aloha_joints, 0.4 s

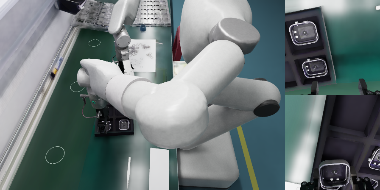R joints 90 17 -115 -97 26 52 54, 344 -37 85, 1 -8 -100, 91 41 -2, 43. L joints -99 51 122 -100 21 -40 -56, 379 260 115, 0 0 -100, -2 100 0, 61. Camera 199 689 818, 5 -64 -77, -100 -8 0
[-1.734, 0.892, 2.127, -1.740, 0.360, -0.695, -0.984, 0.86, 1.578, 0.295, -2.015, -1.691, 0.460, 0.911, 0.934, 0.61]

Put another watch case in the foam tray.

[-1.734, 0.892, 2.127, -1.740, 0.360, -0.695, -0.984, 0.85, 1.496, 0.254, -1.958, -1.628, 0.511, 1.128, 0.863, 0.40]
